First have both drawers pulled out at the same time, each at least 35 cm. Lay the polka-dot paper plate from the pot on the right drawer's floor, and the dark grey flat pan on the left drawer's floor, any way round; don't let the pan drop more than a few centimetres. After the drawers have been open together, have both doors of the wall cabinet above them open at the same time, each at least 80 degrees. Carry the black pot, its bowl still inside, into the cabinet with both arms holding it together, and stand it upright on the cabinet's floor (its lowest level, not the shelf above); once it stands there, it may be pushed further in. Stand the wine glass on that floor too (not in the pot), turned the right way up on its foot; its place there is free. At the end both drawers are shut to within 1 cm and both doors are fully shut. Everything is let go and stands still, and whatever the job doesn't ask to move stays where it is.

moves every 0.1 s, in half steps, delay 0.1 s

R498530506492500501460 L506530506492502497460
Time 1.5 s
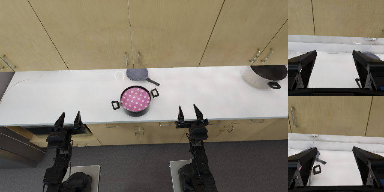C557 R556681354495496600600494505068 L409681345494497600600498506068

R495558510484498503460 L511560513484504497460
R491578513480498503460 L517580519478506495460
R493556510486498501465 L517554513484506497466
R493556512484498503478 L517556513484506497478
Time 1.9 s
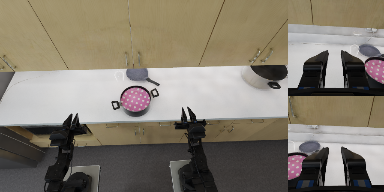C557 R555693356494506600600495506002 L410693348495508600600495506002

R495568512480500503495 L519564513482506497500
R493582514476500502500 L523580517478506497500
R493554510486500503500 L519552511484506497500
R493554510484500503500 L519554511484506497500
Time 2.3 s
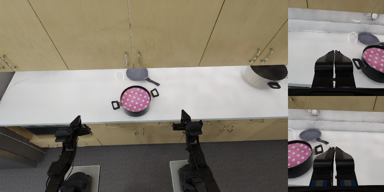C557 R554704358494518598600497507000 L413704350497520598600494504000

R495566512480500503500 L519566513480506499500
R493580514476500502500 L523580517476506498500
R495554508484500501500 L517554511484504497500
R494556508484500501500 L517552511484504499500
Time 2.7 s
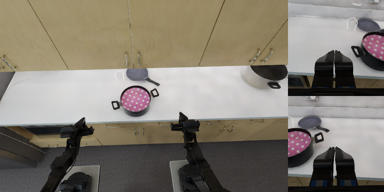C557 R553715360494529596600498507000 L415715352499531595600492504000

R493564510480500501500 L519562513480504499500
R491578511476500500500 L523572517478506499500
R495550510484500501500 L519542515486506499500
R495546512486500501500 L517540517488504499500
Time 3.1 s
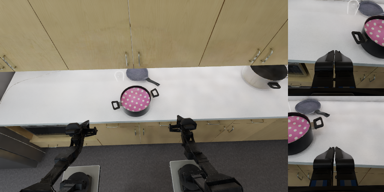C557 R552727360494542591600499508000 L416728354500544590600492504000

R493554518484500501500 L521552521486504499500
R493568520480502501500 L525566524480504499500
R493542516488500501500 L521540519488504501500
R493542516488500501500 L521540519490504501500
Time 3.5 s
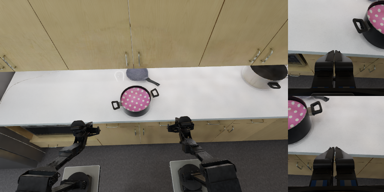C557 R551739362494552585600500508000 L418739356501555584600492504000

R493554518486502501500 L521554519488504501500
R493566520484502501500 L523564523484504501500
R493542516490502501500 L519540517490504501500
R493542516490502499500 L521540519492504501500
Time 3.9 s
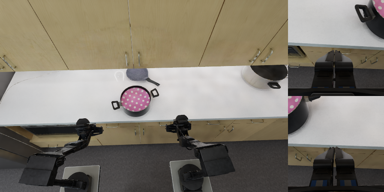C557 R550751364495562578600500507000 L420751358501564577600493505000

R493554518488502499500 L521554519490504501500
R491568517486500499500 L525566524488506503500
R493540518492500501500 L521542517492504501500
R493542516494502502500 L521540519494504502500
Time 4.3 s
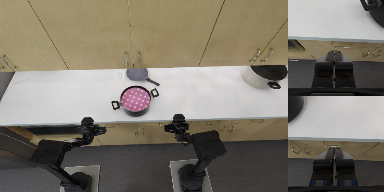C557 R549762366496569572600500506000 L423762361501570571600494504000

R493552520492502501500 L521552519494504502500
R491566519490502499500 L525564524492504503500
R493540518 L521540519
R493542516496502502500 L523540519498504502500
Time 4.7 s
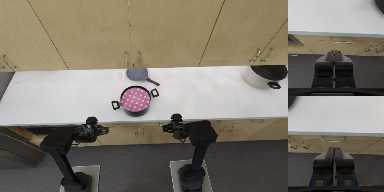C557 R548773368497574567600499506000 L425773363500575566600496504000

R493552520496502502500 L523550523498504502500
R491566519494502500500 L525564524494504502500
R493540516 L521538519
R491540517498502502500 L521538519500502502500
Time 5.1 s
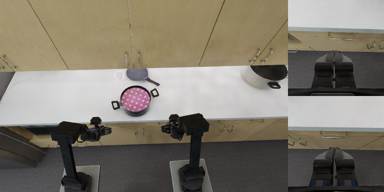C557 R547785369498577564600499505000 L426784365500578563600497504000

R491550521498502502500 L523550523500502502500
R491558519498502502500 L527558524
R493538518 L523536521502504502500
R493530516500502500500 L521528519
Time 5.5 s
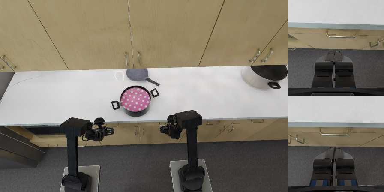C557 R547794371498579561600499504000 L428794367498579561600499504000

R493526518 L519524519502504502500
R491524515 L519522519
R495518514 L519516517
R495510516 L517508515
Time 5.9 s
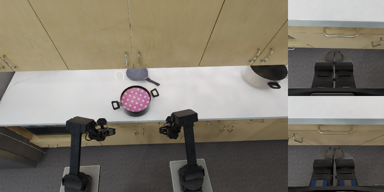C557 R546802372499580560600499504000 L429802369498580560600500504000

R495506514 L517504513
R495502514502502502500 L517502515
R495502514 L517500515
R495502514 L517498515504502500500
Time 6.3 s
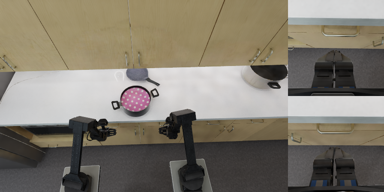C557 R546804373499580560600499504000 L430805369498580560600500504000

R495502512 L517500513
R493496512 L515494513
R495488512 L515490509
R497486512 L515484513
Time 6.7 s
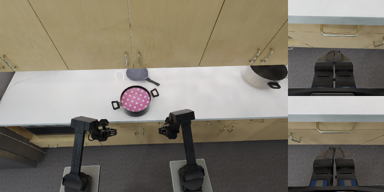C557 R545807373499581559600499504000 L430807370497580560600500505000

R497486512 L513484511
R497486512 L513484511
R497484512 L513484509
R497484510 L511484509
R497486510 L505484510
R497488510 L503486510
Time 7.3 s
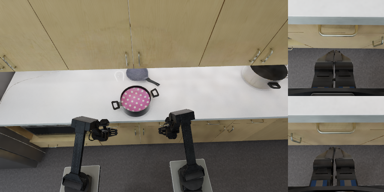C557 R545806374499580560600499503000 L431806370498580560600500503000

R500492504 L502490506
R498496500 L500494502
hold
hold
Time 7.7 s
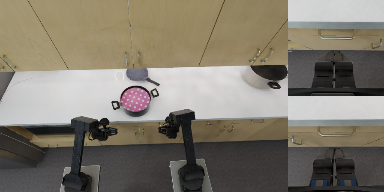C557 R545805374499579561600499503000 L432805371498579561600500503000

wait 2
R503522520 L503522518
R505544540 L506544538
R509568547500500500500 L507564547500500500500
R512560531 L502558532
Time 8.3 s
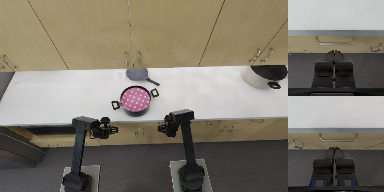C557 R544810381498578562600500504000 L434810378499578563600500502000

R514560531 L498560532
R512566537 L496566536
R510568533 L492566532
R511562523 L488562523
